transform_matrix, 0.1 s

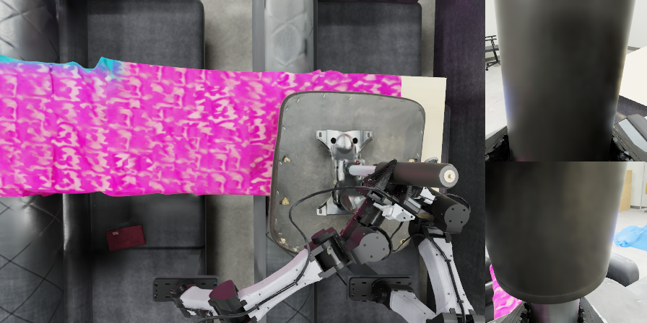R 390 -181 282, 45 89 5, 89 -44 -11, 27. L 399 -198 379, 83 -55 0, -55 -83 -12, 49. Camera 450 178 1211, -4 -4 -100, 1 -100 4
right matrix: 0.082 0.891 0.447 0.390 -0.093 -0.440 0.893 -0.181 0.992 -0.114 0.047 0.282; gripper: 0.027
left matrix: -0.068 -0.547 0.834 0.399 -0.104 -0.828 -0.552 -0.198 0.992 -0.124 -0.001 0.379; gripper: 0.049

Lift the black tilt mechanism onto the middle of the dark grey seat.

right matrix: 0.032 0.882 0.470 0.394 -0.038 -0.468 0.883 -0.189 0.999 -0.046 0.019 0.259; gripper: 0.000
left matrix: -0.043 -0.550 0.834 0.400 -0.050 -0.833 -0.551 -0.196 0.998 -0.065 0.008 0.356; gripper: 0.006
